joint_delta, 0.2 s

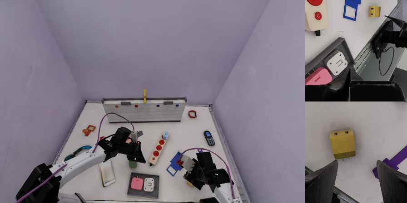R joints 9 47 32 -55 -6 -47, 155 -287 74, 32 16 -93, 81 -56 18, 59. L joints -35 86 54 -18 39 -32, 214 7 143, 5 -81 -59, -33 -57 75, 0. Camera -46 -24 880, 69 -1 -72, 1 -100 3

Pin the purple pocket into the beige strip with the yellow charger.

R493485467495466459501
